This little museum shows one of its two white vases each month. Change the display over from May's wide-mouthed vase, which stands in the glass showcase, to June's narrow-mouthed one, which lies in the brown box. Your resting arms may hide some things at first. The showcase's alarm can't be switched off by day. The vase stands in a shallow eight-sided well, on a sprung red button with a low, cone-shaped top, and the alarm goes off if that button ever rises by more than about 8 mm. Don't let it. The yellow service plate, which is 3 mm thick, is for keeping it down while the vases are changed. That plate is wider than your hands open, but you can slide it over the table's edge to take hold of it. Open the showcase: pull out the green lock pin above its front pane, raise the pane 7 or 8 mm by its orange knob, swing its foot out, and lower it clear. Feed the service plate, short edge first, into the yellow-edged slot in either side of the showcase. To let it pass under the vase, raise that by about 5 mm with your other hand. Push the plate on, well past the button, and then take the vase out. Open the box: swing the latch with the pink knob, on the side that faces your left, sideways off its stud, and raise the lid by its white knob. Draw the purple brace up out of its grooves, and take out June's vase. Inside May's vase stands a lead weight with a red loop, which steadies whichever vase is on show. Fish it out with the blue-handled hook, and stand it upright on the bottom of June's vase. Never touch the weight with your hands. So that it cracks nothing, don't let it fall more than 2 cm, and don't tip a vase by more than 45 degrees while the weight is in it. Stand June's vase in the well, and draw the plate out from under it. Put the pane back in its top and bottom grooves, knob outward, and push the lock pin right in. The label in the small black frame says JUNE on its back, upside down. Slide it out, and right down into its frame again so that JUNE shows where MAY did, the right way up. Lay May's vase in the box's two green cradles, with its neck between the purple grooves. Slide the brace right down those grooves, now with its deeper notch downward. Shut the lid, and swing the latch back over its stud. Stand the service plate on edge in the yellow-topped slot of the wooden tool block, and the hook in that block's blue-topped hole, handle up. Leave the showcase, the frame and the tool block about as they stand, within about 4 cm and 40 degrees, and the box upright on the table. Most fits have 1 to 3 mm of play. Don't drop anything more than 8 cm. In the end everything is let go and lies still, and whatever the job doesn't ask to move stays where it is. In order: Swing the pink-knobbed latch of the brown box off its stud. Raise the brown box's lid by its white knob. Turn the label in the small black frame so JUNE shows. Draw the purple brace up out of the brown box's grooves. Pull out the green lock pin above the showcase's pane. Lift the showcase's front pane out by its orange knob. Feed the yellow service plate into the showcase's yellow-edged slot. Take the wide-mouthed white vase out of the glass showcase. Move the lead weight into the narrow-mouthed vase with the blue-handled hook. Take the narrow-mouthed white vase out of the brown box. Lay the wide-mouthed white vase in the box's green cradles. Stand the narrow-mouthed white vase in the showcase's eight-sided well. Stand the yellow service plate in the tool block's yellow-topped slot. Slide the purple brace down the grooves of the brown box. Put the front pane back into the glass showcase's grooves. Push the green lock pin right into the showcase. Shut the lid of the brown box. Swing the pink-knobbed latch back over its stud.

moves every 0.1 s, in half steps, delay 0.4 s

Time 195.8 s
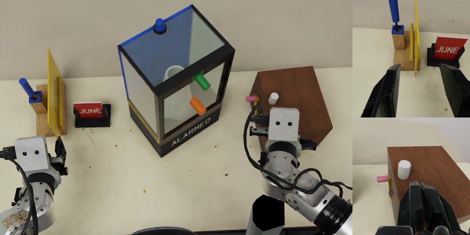C563 R556691346525535590596476483001e577663276 L441690336489540591599501512040e426683257

R470508494494478458500
R470510494492480457500
R472512494492480457500
R472514494492482457500
